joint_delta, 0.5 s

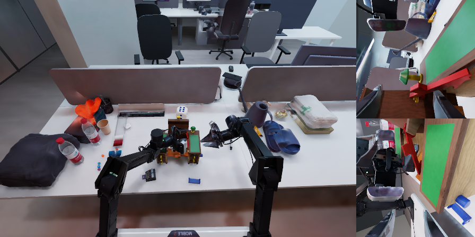R joints 4 121 111 -78 -63 1, 408 -122 194, -6 89 -45, 2 -45 -89, 34. L joints -25 117 74 35 36 84, 476 -29 175, 47 -87 -12, -26 0 -97, 64. Camera -57 29 865, 69 -2 -72, -2 -100 1

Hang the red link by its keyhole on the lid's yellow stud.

R500500500500500500501 L489445444503419477501
